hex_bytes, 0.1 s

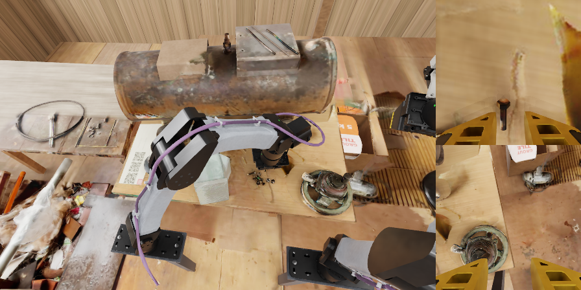R 375 397 294, 16 90 41, 94 -1 -34, 29. L 114 670 362, 1 97 23, 100 -3 6, 17. Camera 694, -6 83 55, 100 7 0

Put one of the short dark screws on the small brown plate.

800800800800800800B037F67FF815800800800D31
